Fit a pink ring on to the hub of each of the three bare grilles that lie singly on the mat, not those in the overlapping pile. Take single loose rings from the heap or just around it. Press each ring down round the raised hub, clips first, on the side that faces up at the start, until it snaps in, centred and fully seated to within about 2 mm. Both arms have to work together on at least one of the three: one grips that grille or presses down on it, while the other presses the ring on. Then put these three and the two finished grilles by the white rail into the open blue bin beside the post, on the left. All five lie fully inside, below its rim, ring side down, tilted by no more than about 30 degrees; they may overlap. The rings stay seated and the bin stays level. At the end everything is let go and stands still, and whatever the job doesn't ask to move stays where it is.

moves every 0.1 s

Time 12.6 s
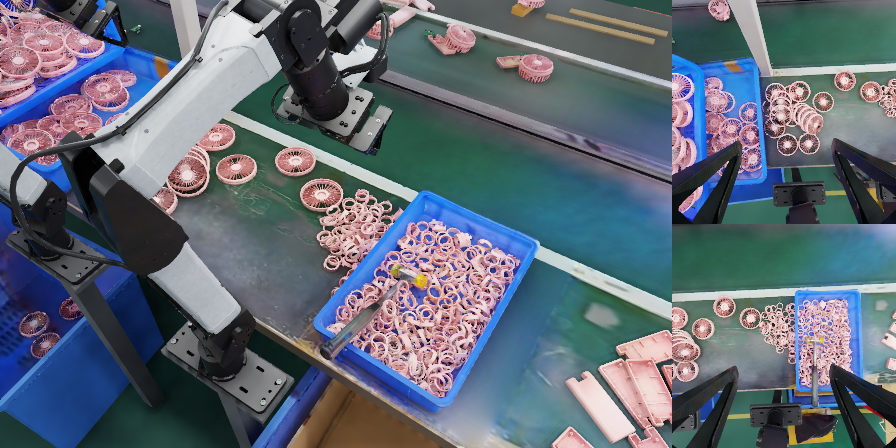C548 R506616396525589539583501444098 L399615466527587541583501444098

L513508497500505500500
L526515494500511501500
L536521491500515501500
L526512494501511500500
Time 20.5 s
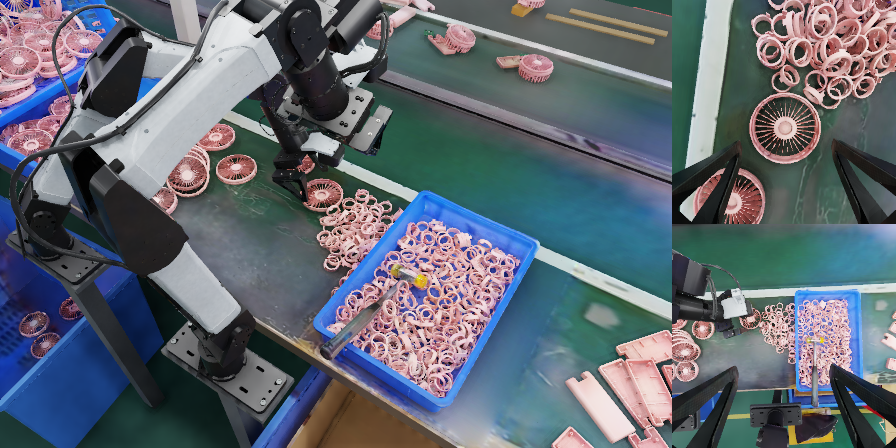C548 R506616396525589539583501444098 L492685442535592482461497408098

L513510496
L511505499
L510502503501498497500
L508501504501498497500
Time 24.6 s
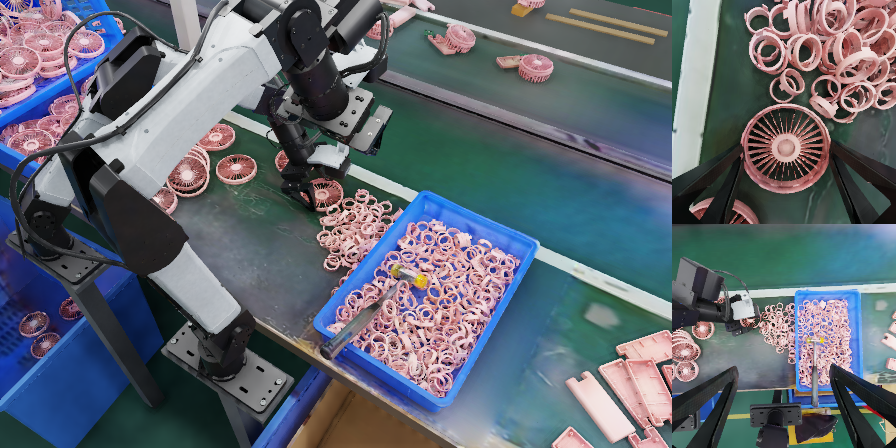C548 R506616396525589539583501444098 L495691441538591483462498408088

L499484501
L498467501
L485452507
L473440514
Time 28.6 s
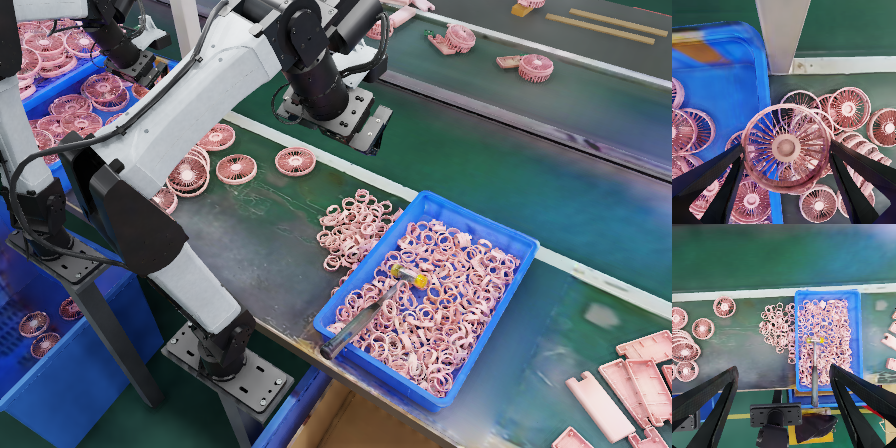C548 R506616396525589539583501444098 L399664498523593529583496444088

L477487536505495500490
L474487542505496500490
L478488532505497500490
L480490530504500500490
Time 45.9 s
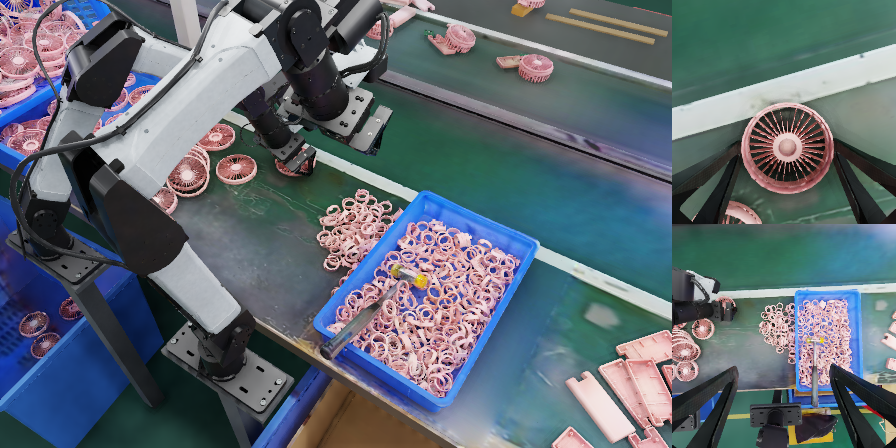C548 R506616396525589539583501444098 L479691467530592527568500426097

R500514504498500501472 L500500500500500500480
R499529508496500503472 L500501500500500500480
R500538510495500503485 L500500500500500500488
R500539513495500503500 L500500500500500500489
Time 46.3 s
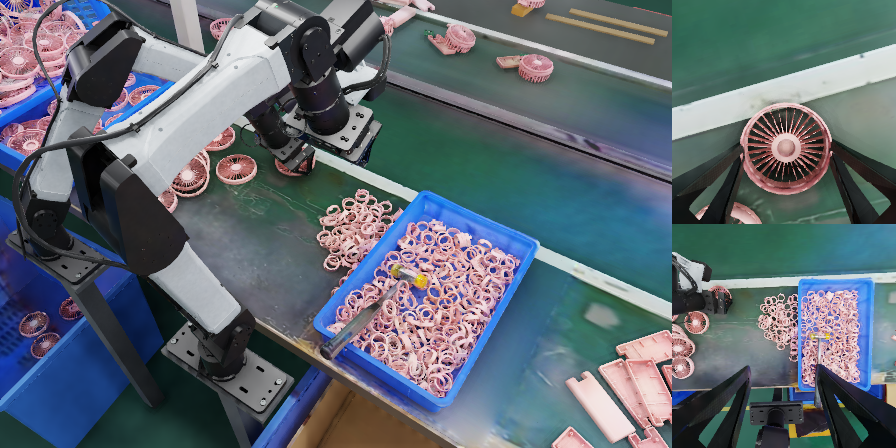C548 R505625397520592533583502445071 L479691467530592527568500426088

R502537515496500501500 L500500500500500500489
R503536516496501501500 L500500500500500500489
R504539516496501502500 L500488500
R505541517496501502500 L499476501
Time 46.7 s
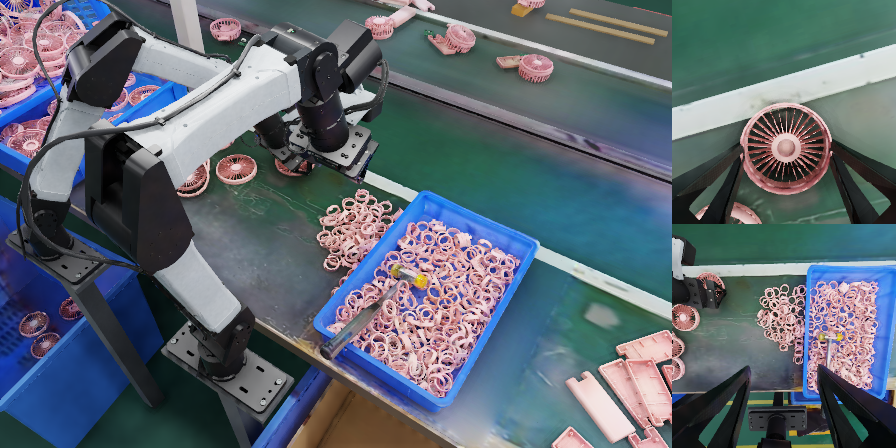C548 R505636401517594529584502446071 L479691467530592527568500426088

R504539516496501502500 L499467501
R503540516495501502500 L491457505
R503540517495501502500 L483448510
R502540515495501502500 L477443512501501497490
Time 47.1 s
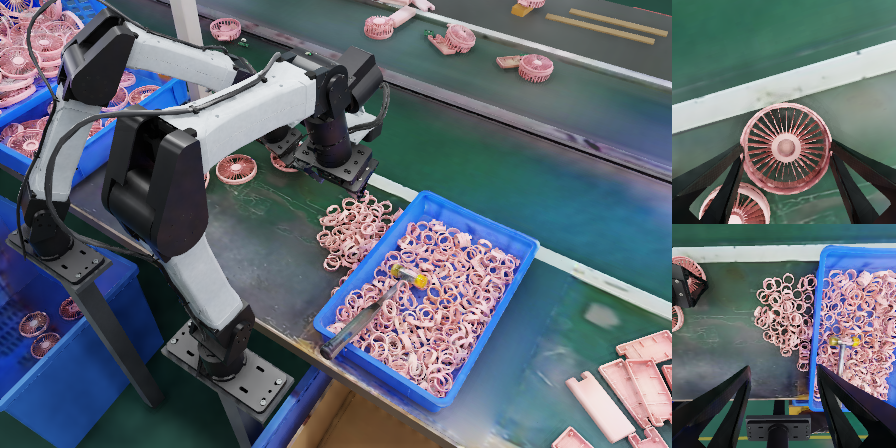C548 R505649405513596523584502446071 L477687467526593526568501426088

R502539513496501501500 L471443517502501496490
R502536511497501501500 L465450517501501497490
R502535510497501501500 L462459513
R502526508 L470471506499503500490
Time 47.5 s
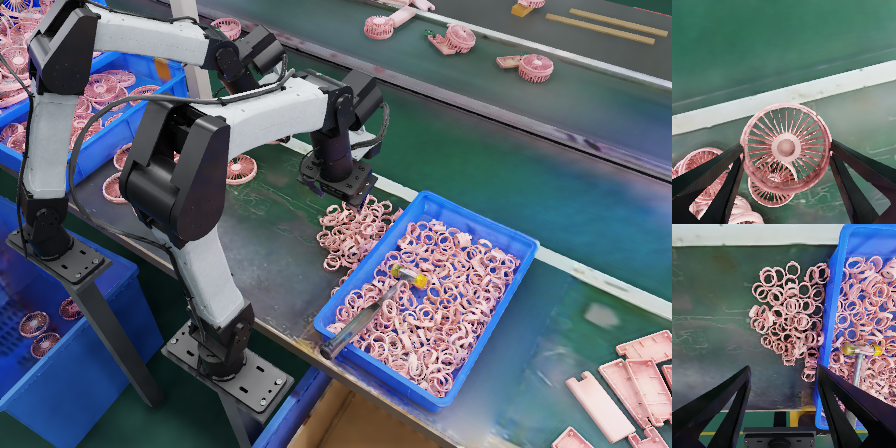C548 R505662408510598518584501446071 L467673474528592529570501429088

R501525506 L469474504499503499490
R500524504 L465475504
R500529503 L458473506499501498490
R500524503 L468472507
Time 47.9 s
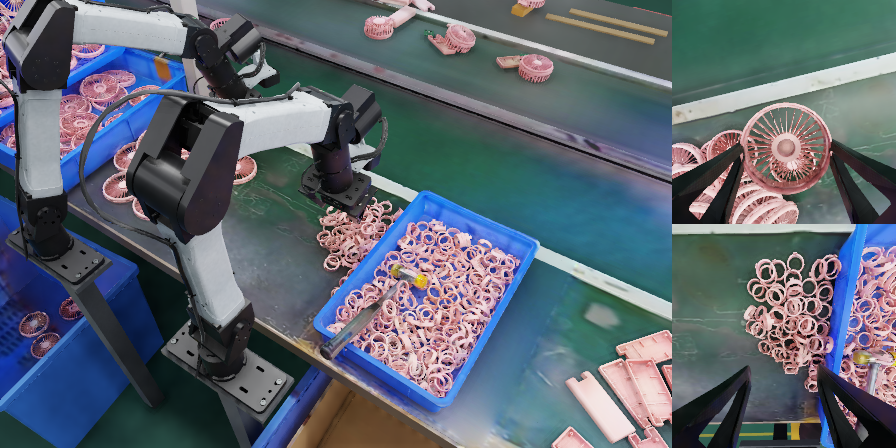C548 R505670409510598517584501446071 L456670477526592528571501430088

R500515503 L469475506501500497490
R501506503 L466480503500500498490
R500503502 L458483502500499498490
R498504500 L466482504
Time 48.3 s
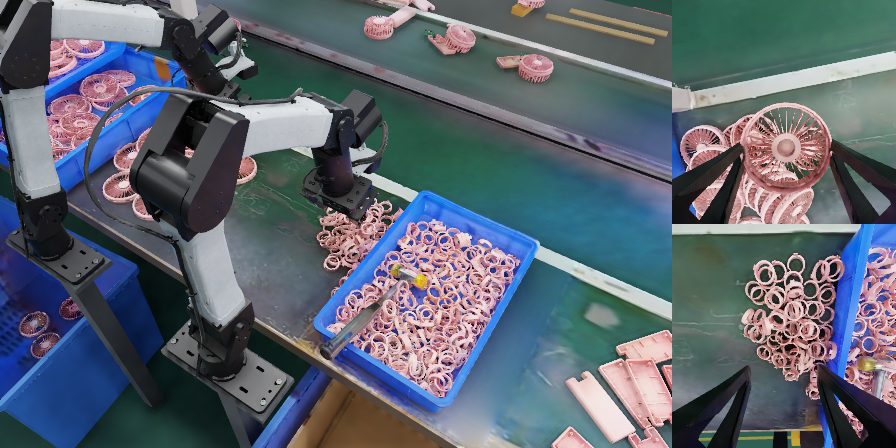C548 R506671410511598519584501446071 L446668479525593528574501432088

R497504499 L467481504501499497490
R497504498 L467482504501499497490
R497504498 L460485503501498497490
R497504498 L467485503501499497490
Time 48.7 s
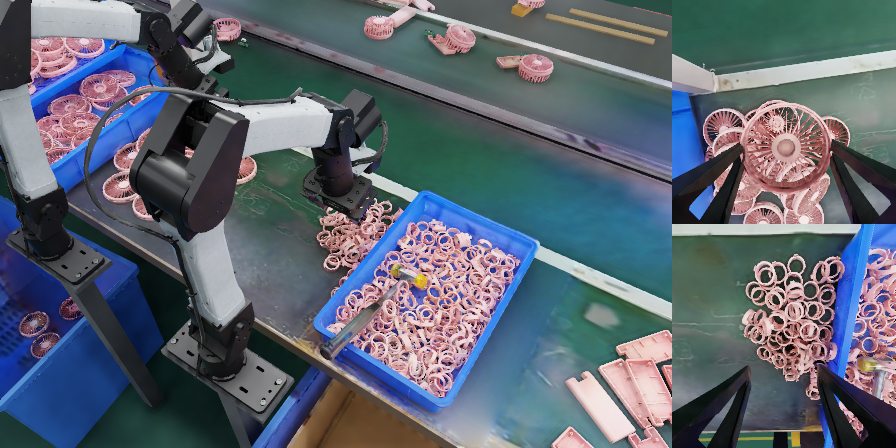C548 R506671410511598519584501446071 L432666482523593530578501438088

R497504498 L468484503502499497490
R497504498 L468483503502500496490
R497504498 L461485503501499497490
R498504498 L469484504502499497490
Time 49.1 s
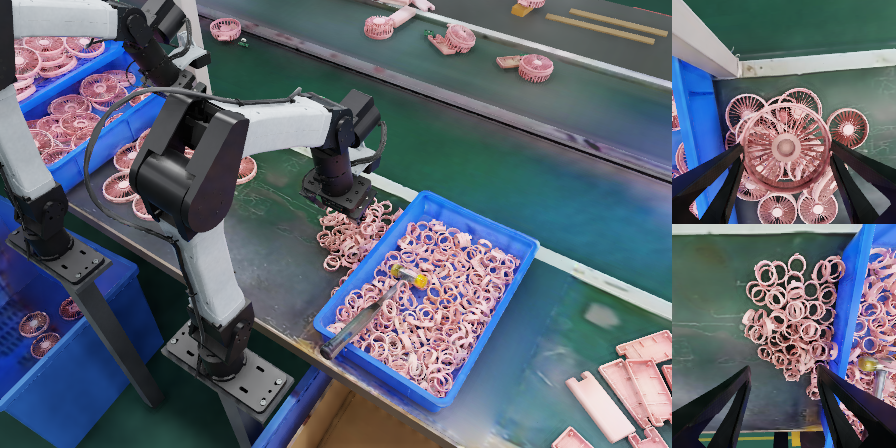C548 R505672410511598519584501446071 L420665484521592532582501442088

R499504498 L470485503502500497490
R499503498 L468487501501500497490
R499502498 L461487502501499497490
R499502498 L469486502501499497490
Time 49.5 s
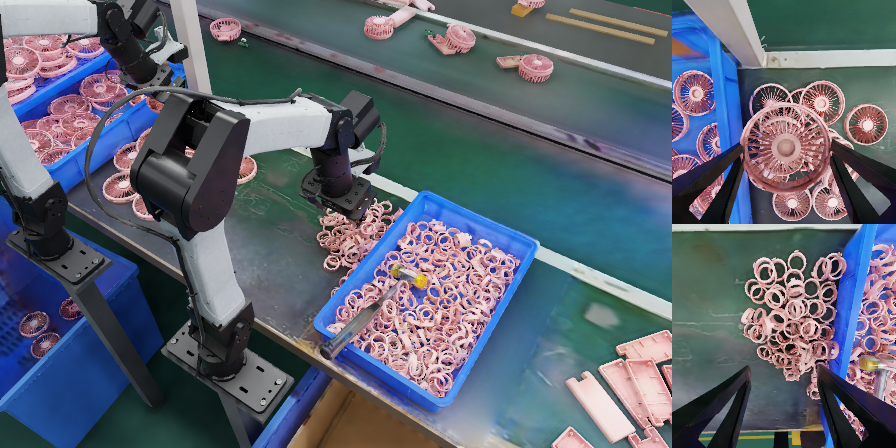C548 R505672410511598518584501446071 L408664487520592533585501447088

R499502499 L471486503501501497490
L470488503501502497490
L464488505501502497490
L471488504502501497490
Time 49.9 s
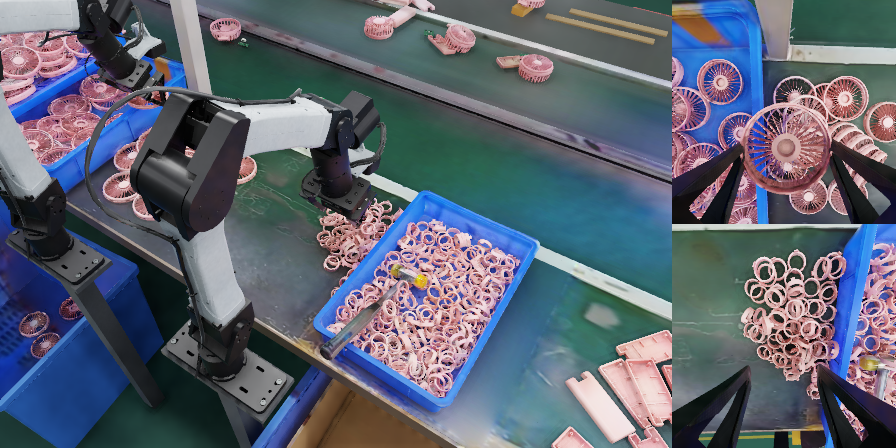C548 R505672410511598518584501446071 L397664490518593533587500451088

L474488506502503497490
L474488509502504497490
L469488513502504497490
L474488513502503497490
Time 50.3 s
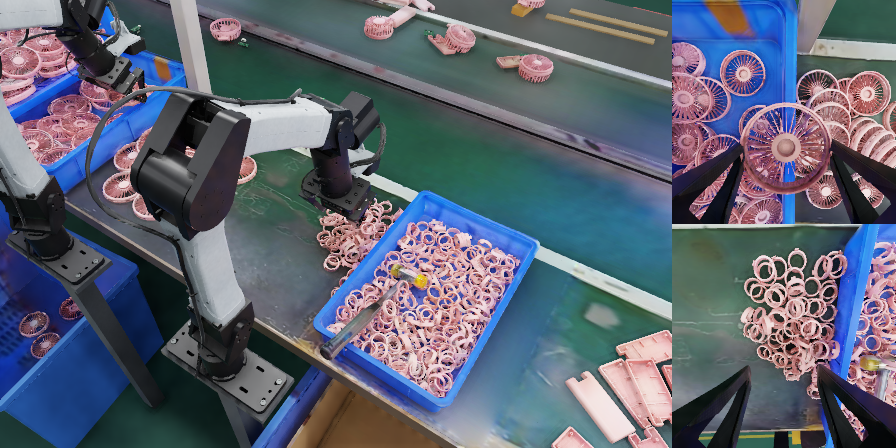C548 R505672410510598517584501446071 L386664492518593534588500453088

L477490517502505497490
L477492519502506497490
L472493523502505497490
L477492517503504497490
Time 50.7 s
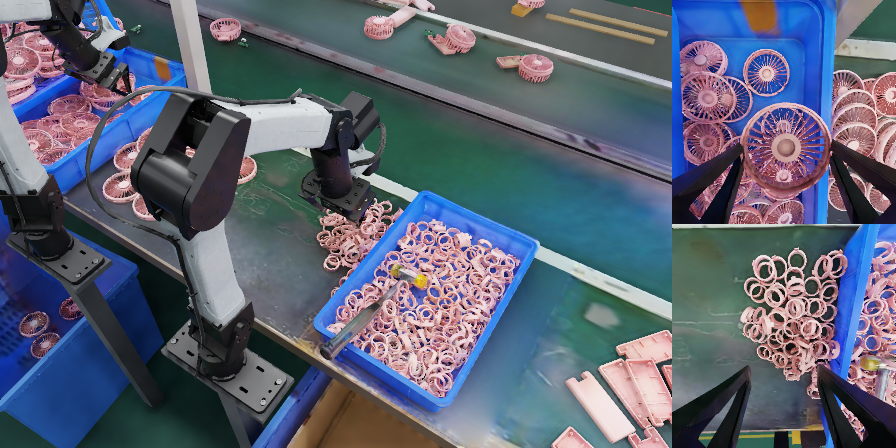C548 R505672410510598517584501446071 L377665498518593533588499453088

L483501514503505497490
L486510514503506497490
L487513516503506497490
L490520514504504497490
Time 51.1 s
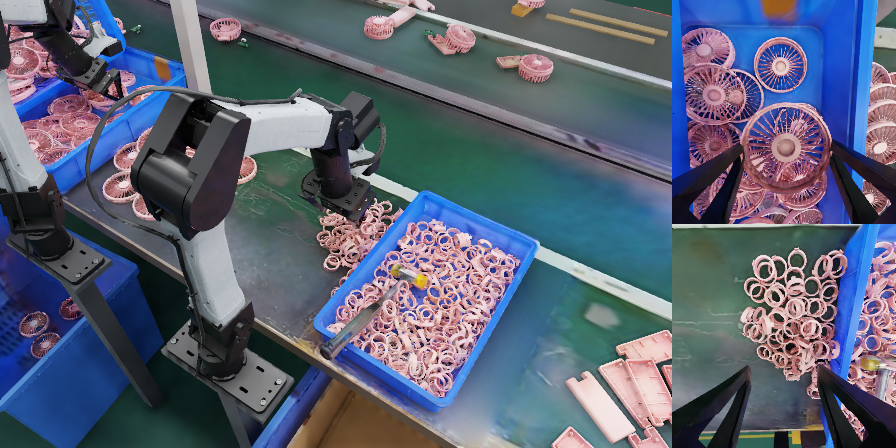C548 R505672410510598517584501446071 L369671501518593531588498453088

L497520511505504497490
L503520507505504497490
L504519506504504497490
L503516506504503497490
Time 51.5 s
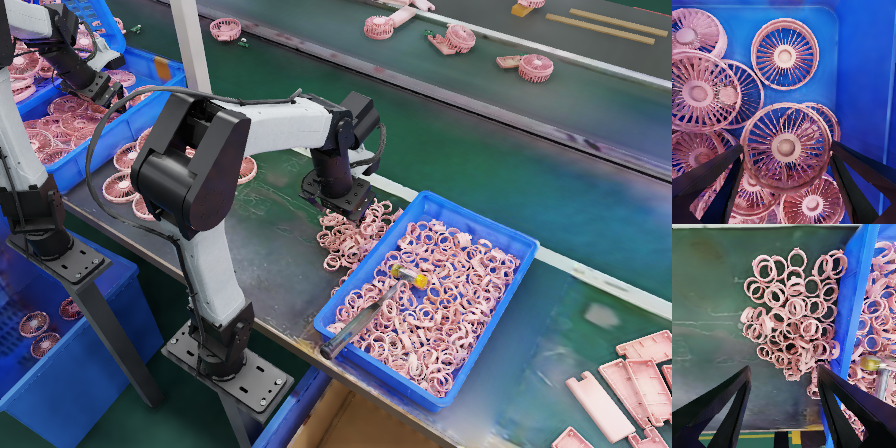C548 R505672410510598517584501446071 L369680502519593531588499452088

L503511506505503497490
L503508505504503497490
L503505505504503497490
L503501505503503497490
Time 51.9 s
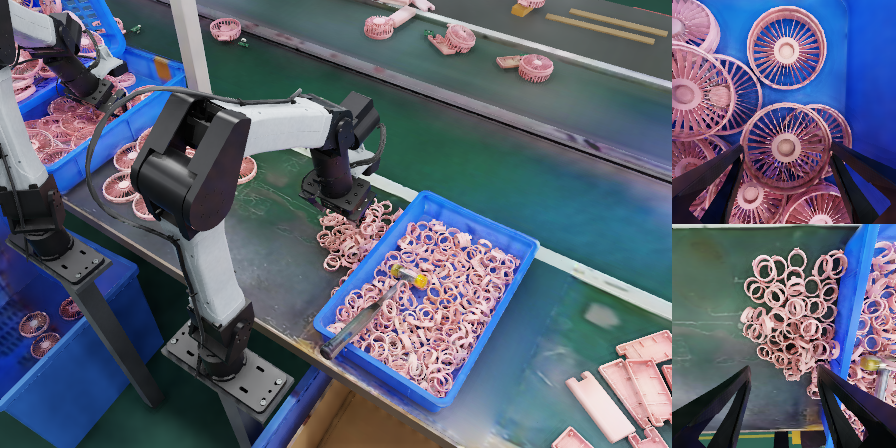C548 R505672410510598517584501446071 L369684503518593533587500452088

L503502503503503497490
L504503502502503497490
L504505501502503496490
L504505501502503496490
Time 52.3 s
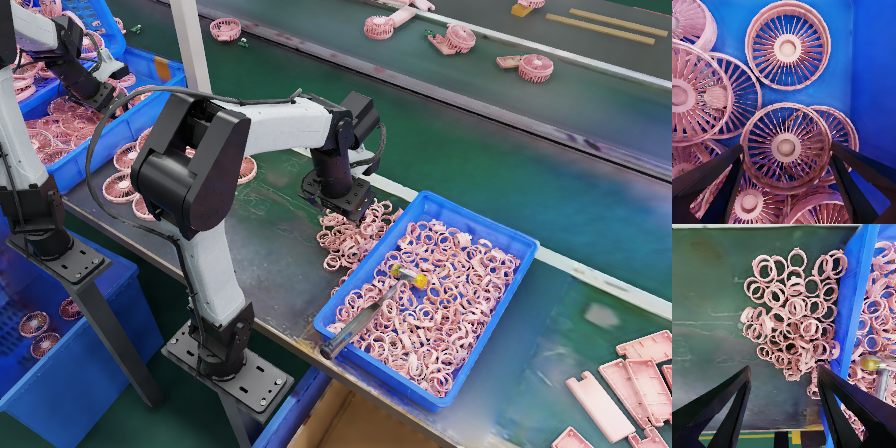C548 R505672410510598517584501446071 L369686503519592533587500451088

L504502501502503496490
L503499501502502497490
L503498501501502497490
L503498500501502497490
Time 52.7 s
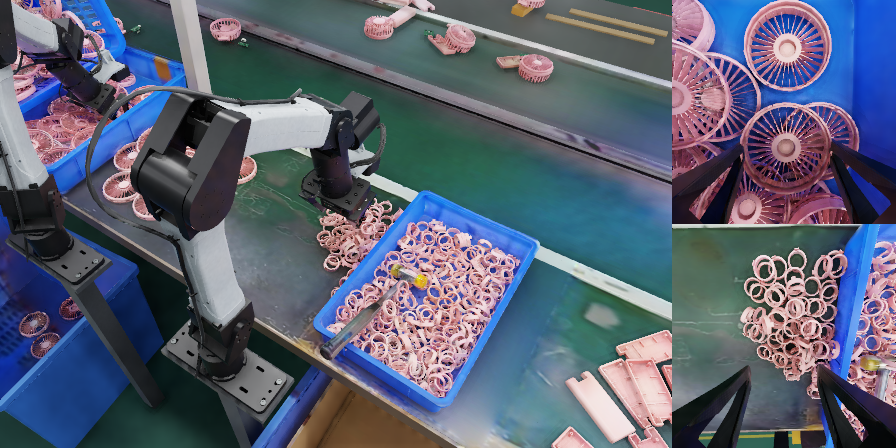C548 R505672410510598517584501446071 L369687503519592534587500451088

L503498500501502497490
L503498500501502497490
L503498500501502497490
L503498499501502497490
L503498499501502497490
L502498499500502497490
L502498499500502497490
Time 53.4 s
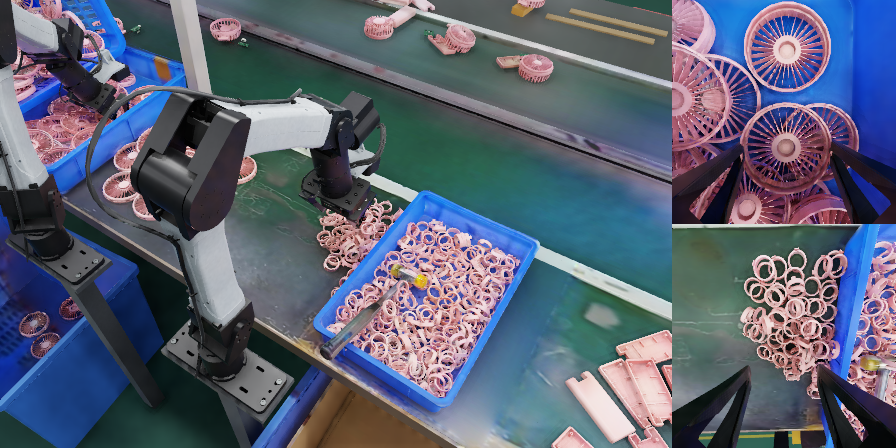C548 R505672410510598517584501446071 L369687504519592535587500451088

L502498499500502497490
L502498499500502498490
L502498499
L502498499
L502498499
L502499499
L502499499
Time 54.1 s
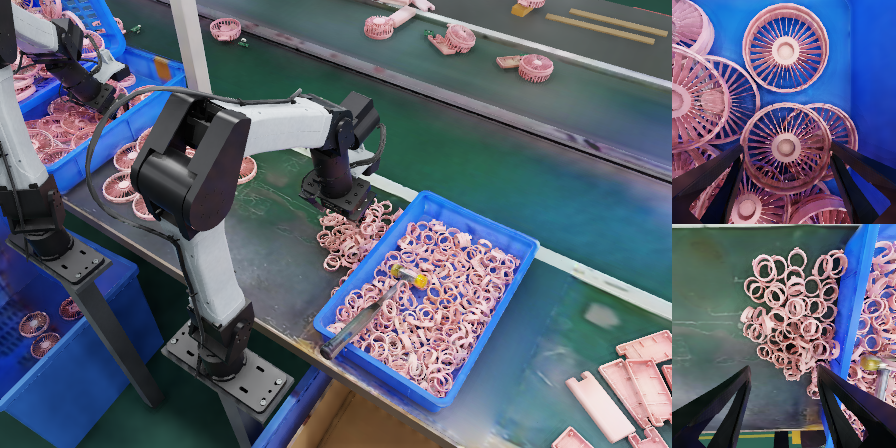C548 R505672410510598517584501446071 L369687504520592535587500450088

L501499499
hold
hold
hold
hold
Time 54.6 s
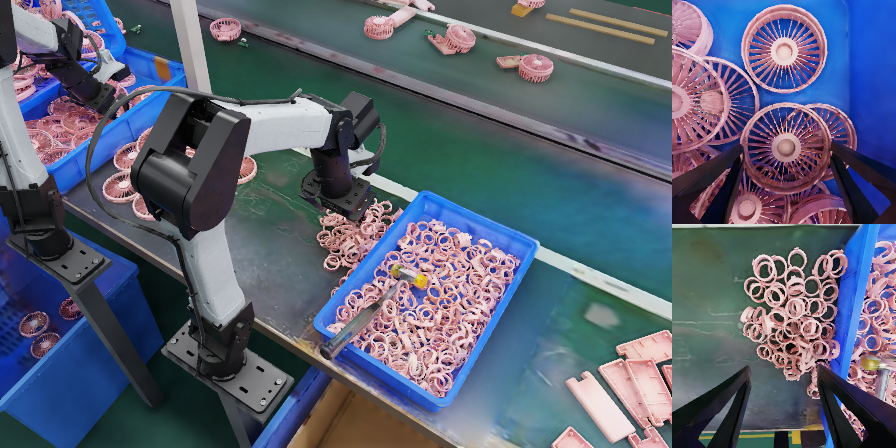C548 R505672410510598517584501446071 L369687504521591535586499450088

hold
hold
hold
hold
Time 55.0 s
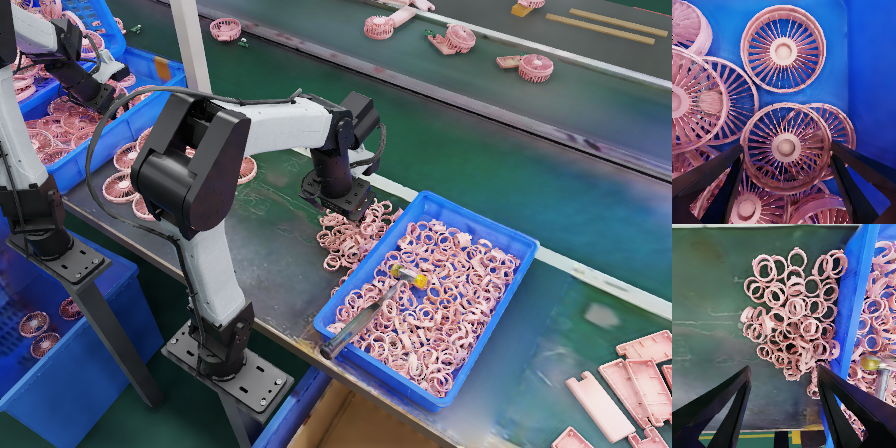C548 R505672410510598517584501446071 L369687503522591534586499449088

R502500502498492499465 L500499499500500500514
R504500503496485497465 L500499499500500499511
R505499506495478495481 L500499500500500500508
R508495509496474494500
